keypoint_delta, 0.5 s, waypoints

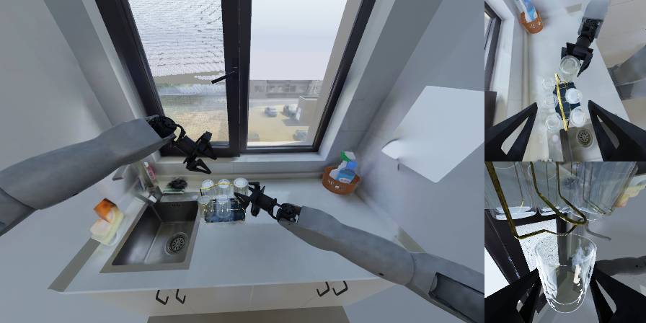R -4 447 419, -83 -6 55, -55 -1 -83, 67. L -125 330 446, 69 72 -2, -13 10 -99, 84. Base. Camera 674, 0 58 82, 100 0 0

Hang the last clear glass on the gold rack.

R508532503495497493505497511 L500500500500500495501499504 B500500500
